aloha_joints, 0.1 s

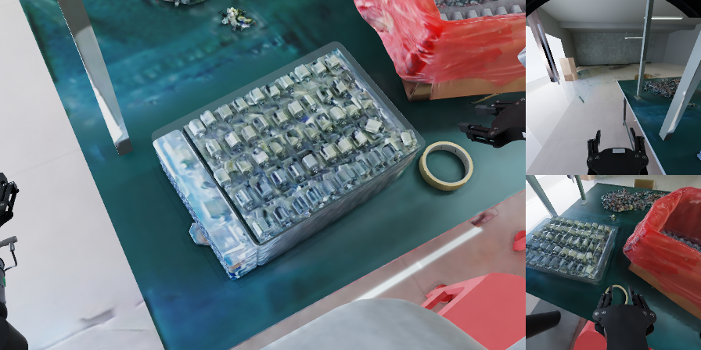R joints -40 31 58 -111 12 39 62, 302 -492 157, 71 18 -68, 25 -97 1, 37. L joints -1 12 2 -101 -11 26 -4, 575 234 159, 95 -12 -28, -13 -99 -1, 70. Camera 100 19 841, 38 -22 -90, -50 -87 0
[-0.013, 0.208, 0.042, -1.760, -0.184, 0.460, -0.070, 1.00, -0.696, 0.542, 1.009, -1.942, 0.216, 0.679, 1.079, 0.53]

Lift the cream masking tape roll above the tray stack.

[-0.013, 0.208, 0.042, -1.760, -0.184, 0.460, -0.070, 1.00, -0.729, 0.508, 0.951, -1.816, 0.186, 0.573, 1.018, 0.50]
